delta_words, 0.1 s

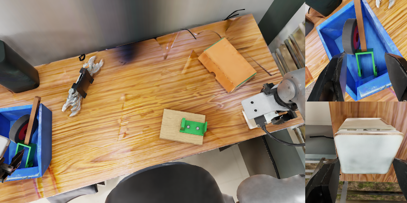R 302 626 187, 8 100 1, -29 1 96, 63. L -322 570 76, 3 77 64, 90 25 -35, 46. Camera 698, 0 95 31, 100 0 0

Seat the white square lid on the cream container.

R up 1 near 1 tipright 1 close 7 L right 0 close 1
